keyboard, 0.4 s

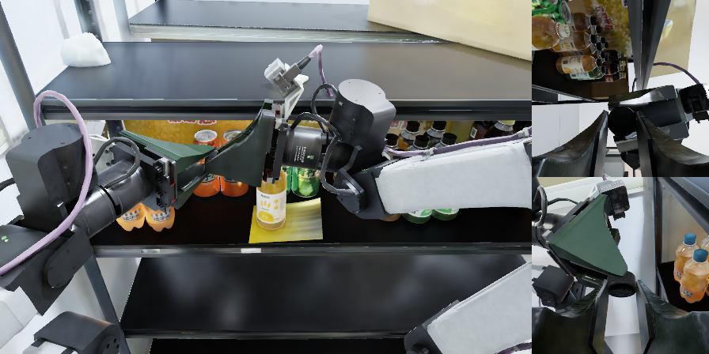R -68 295 450, -99 -12 6, 4 18 98, 28. L -89 295 450, 52 3 86, 13 -99 -4, 28. Camera 862, 0 59 81, 100 0 0

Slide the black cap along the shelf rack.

R> f1 x28 L> r1 z19
